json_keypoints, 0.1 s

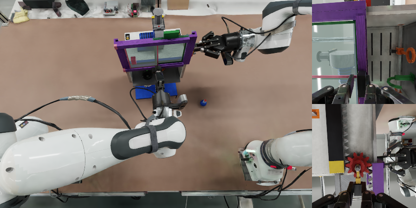R 422 -152 365, -11 99 -6, -99 -11 1, 16. L 326 19 335, 99 11 6, 6 0 -100, 21. Camera -51 23 935, 35 0 -94, 0 -100 -1
{"right": {"points": [435.2, -271.0, 373.0, 439.3, -150.0, 365.2, 403.9, -154.0, 365.5]}, "left": {"points": [207.1, 6.1, 327.4, 327.4, 19.2, 313.9, 325.0, 19.1, 355.1]}}

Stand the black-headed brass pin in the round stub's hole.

{"right": {"points": [434.3, -271.0, 369.3, 430.8, -150.8, 361.9, 410.4, -153.2, 362.0]}, "left": {"points": [207.3, 6.1, 327.1, 327.6, 19.2, 314.1, 325.2, 19.0, 354.6]}}
